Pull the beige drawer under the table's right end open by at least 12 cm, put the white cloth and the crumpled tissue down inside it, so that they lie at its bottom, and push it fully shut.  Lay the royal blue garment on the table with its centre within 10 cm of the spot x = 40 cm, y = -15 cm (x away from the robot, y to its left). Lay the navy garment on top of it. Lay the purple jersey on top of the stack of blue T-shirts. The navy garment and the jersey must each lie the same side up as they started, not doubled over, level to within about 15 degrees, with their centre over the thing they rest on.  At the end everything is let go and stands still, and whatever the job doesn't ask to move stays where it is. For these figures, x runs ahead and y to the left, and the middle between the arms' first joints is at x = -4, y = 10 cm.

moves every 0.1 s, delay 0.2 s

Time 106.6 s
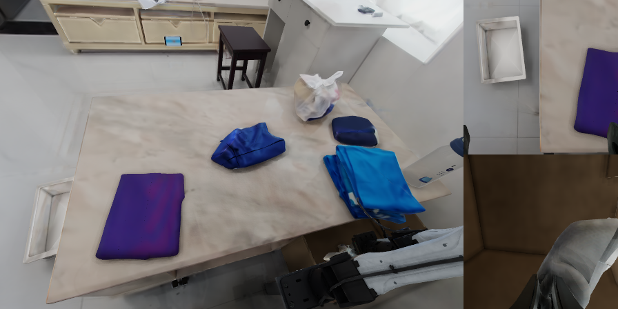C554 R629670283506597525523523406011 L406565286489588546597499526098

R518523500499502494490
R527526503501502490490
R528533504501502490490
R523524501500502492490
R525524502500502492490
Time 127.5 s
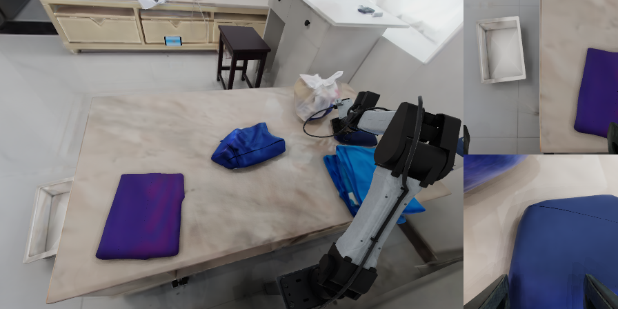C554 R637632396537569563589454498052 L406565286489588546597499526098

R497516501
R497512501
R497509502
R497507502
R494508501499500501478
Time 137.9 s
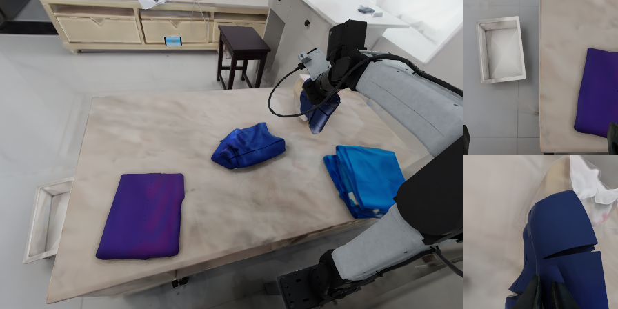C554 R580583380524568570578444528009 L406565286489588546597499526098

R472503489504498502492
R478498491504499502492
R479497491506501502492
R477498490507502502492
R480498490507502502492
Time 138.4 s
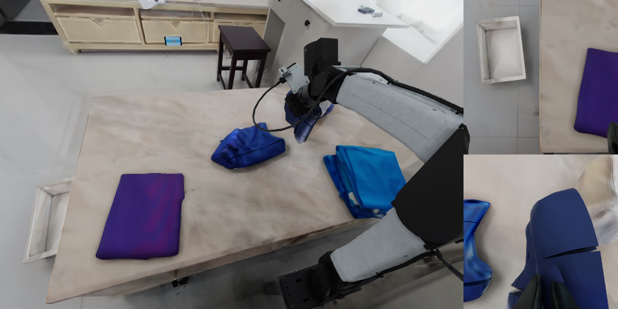C554 R568593376519572567577447535009 L406565286489588546597499526098

R478499488507503502492
R477497488508504502492
R480492490508504502492
R478490489508504503492
R475489488508504503492
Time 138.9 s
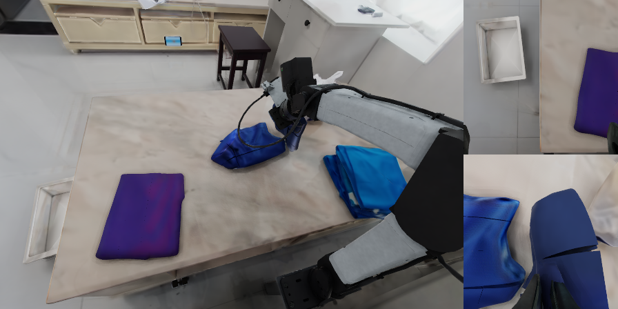C554 R557602371518572567576447537009 L406565286489588546597499526098

R468492484508504503492
R465493484507504504492
R467495485507504505492
R468499485507505505492
R469507484505505504492
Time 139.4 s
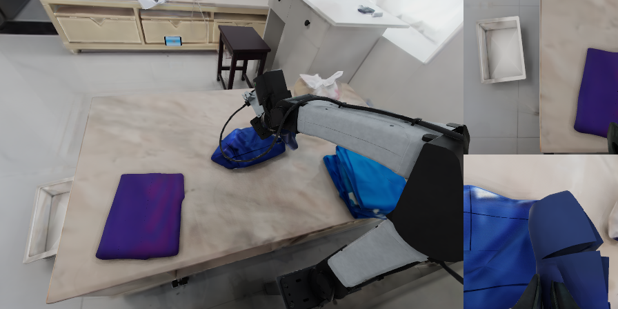C554 R545606365517572567576447537009 L406565286489588546597499526098

R469511486505505504492
R471517488504505504492
R473521488503505504492
R475522489502505504492
R478520490502504505492
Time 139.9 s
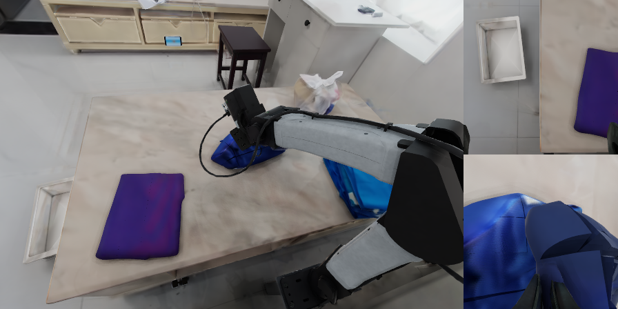C554 R530612358515571569578449535009 L406565286489588546597499526098

R485514494503504504492
R488512495502504504492
R489511496502503504492
R489512496502503504492
R492508497502502503492
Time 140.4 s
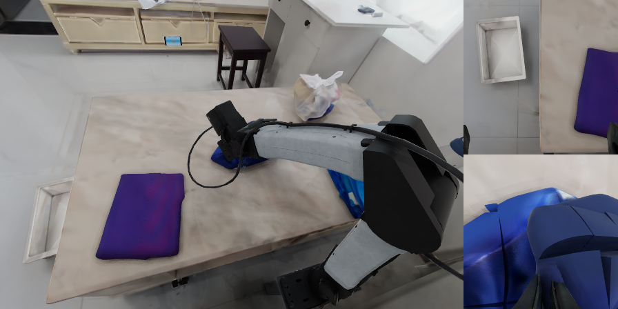C554 R523620354514572568581452534009 L406565286489588546597499526098

R493507497502502502492
R493506497502502502492
R492508497501501502492
R493508497
R493508497501501503492
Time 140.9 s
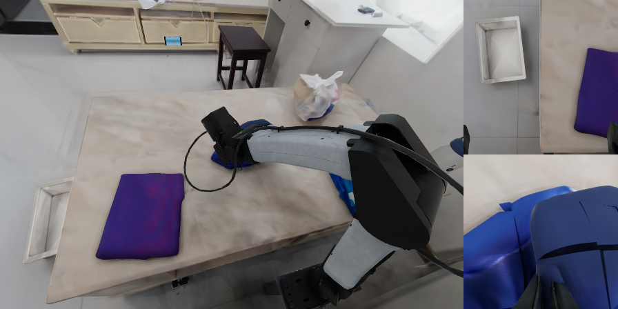C554 R520623353513572569582453533009 L406565286489588546597499526098

R493508496501501503492
R493507496
R495506497500501502528
R496504498500501502528
R496502498501501502518
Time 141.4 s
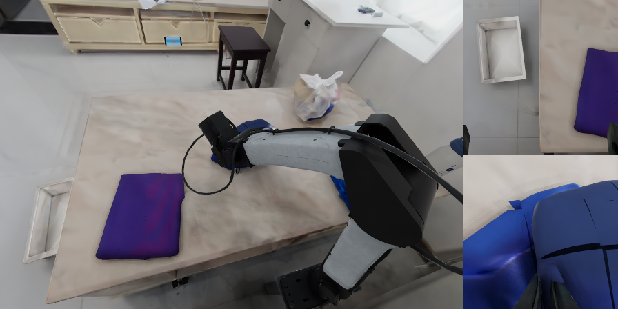C554 R519626352512572568583455533013 L406565286489588546597499526098

R496502499
R496502499
R498503498
R500502499
hold
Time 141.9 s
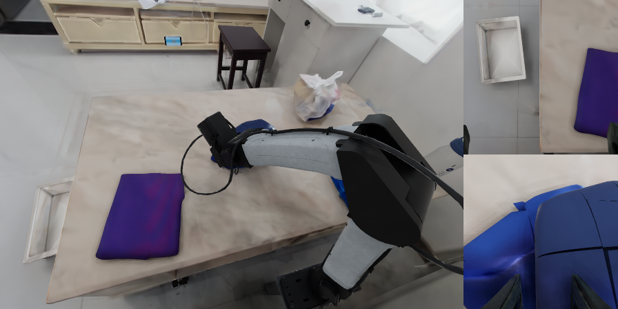C554 R518626352511572569583456532035 L406565286489588546597499526098

hold
hold
R498478492
R496455484
R486448479499502508505
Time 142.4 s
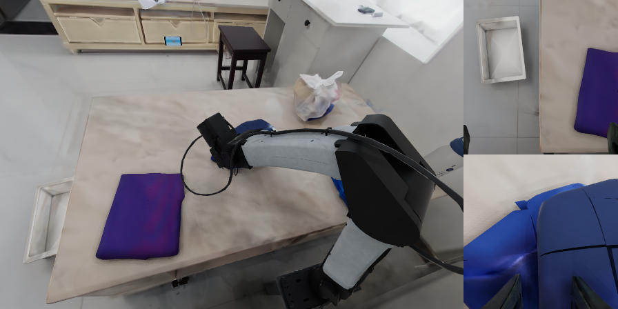C554 R518627351512572568584456532035 L406565286489588546597499526098

R473441485502505520505
R468457482499507526500
R466475475494507528500
R465484471491507529500
R464484470491508530500
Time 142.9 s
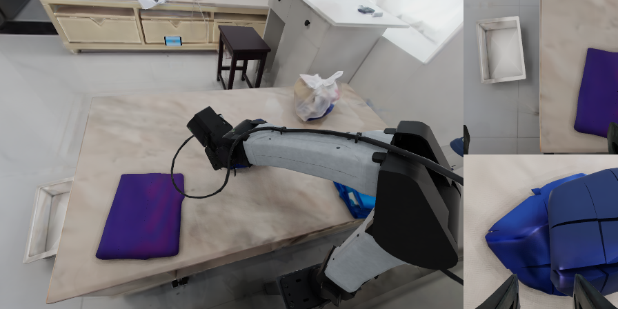C554 R513618341508578563587464533039 L406565286489588546597499526098

R465483470490508530500
R466484469490508530500
R467487466489507529500
R467490464488507529500
R476491473491505521500
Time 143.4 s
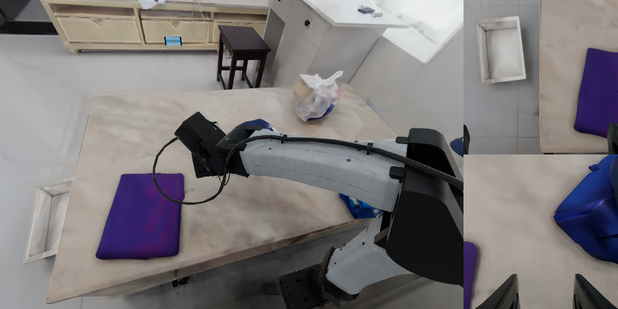C554 R501618331490584554596494528039 L406565286489588546597499526098

R477491473491505520500
R474491471491505521500
R477489473492504519500
R477490472490505520500
R478491474490506521500
